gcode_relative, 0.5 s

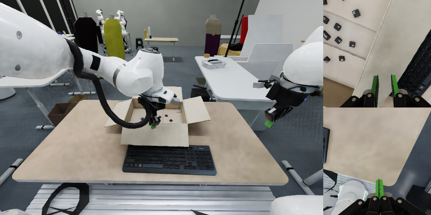R 314 -474 214, 0 0 -100, 34 -94 0, 0. L 381 17 132, 3 0 -100, -90 -43 -2, 25. Camera -53 -23 574, 79 -1 -61, 0 -100 2

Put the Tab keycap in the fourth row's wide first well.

T1 G91 G1 X0.0 Y0.0 Z0.0 A0.0 B0.0 C0.0 S0.4
T2 G91 G1 X55.5 Y1.6 Z9.3 A-0.2 B0.2 C10.2 S25.0
